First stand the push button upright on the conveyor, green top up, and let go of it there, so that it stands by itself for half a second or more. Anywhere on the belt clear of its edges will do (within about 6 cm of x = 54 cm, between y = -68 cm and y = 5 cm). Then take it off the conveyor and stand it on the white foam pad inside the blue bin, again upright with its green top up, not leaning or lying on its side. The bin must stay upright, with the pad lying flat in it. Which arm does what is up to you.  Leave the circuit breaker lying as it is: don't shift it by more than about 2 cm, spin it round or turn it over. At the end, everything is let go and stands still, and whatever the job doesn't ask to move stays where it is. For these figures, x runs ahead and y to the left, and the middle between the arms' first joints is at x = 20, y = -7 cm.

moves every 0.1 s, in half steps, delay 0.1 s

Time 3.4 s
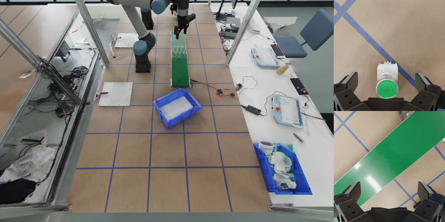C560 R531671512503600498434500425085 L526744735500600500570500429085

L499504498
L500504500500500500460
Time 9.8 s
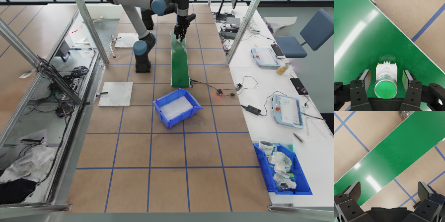C560 R531671512503600498434500425085 L533727588500600500565500424059

L501476502500500500525
L500468500500500500524
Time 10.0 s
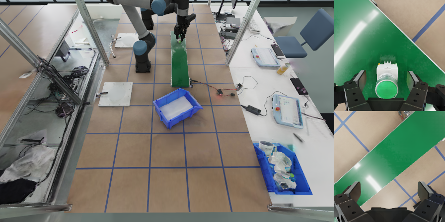C560 R531671512503600498434500425085 L533726588500600500565500424074

L500466500500500500511
L500464500
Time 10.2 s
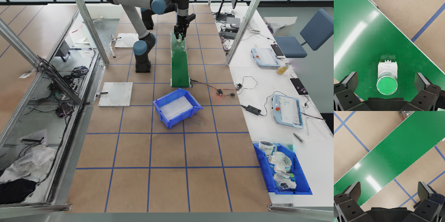C560 R531671512503600498434500425085 L533724588500600500565500424084

L502462499
L502462499
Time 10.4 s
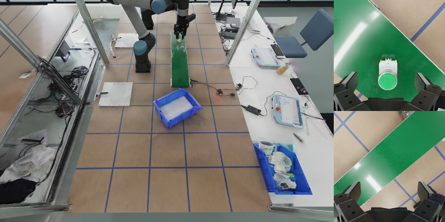C560 R531671512503600498434500425085 L533721588500600501565501424084

L502468499
L500480500
